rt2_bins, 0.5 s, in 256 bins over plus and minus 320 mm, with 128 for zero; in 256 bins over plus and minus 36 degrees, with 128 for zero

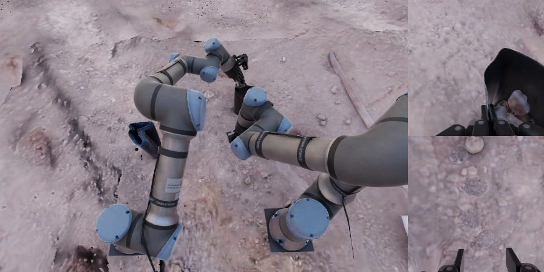R 372 -140 128, -3 10 -99, -30 95 10, 50. L 706 -209 137, -6 -59 -81, -100 8 2, 5. Camera -143 7 1046, 52 1 -86, -2 -100 -2

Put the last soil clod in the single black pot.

0 97 114 114 112 127 140 111 128 128 128 128 128 128 255
